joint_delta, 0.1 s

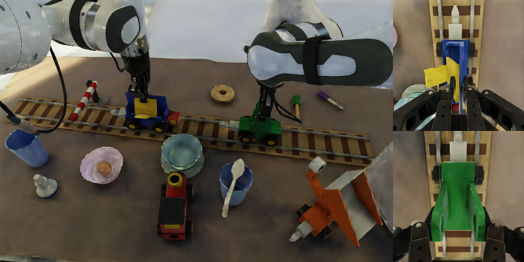R joints 9 18 18 -103 -5 120 -55, 568 -119 125, -1 0 -100, 100 -8 -1, 53. L joints -29 18 10 -101 -4 116 -99, 601 233 124, -3 0 -100, 100 -8 -3, 16. Camera 9 2 705, 63 8 -77, 9 -100 -3

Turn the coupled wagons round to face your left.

R526541500552489487525460 L500500500500500500500484
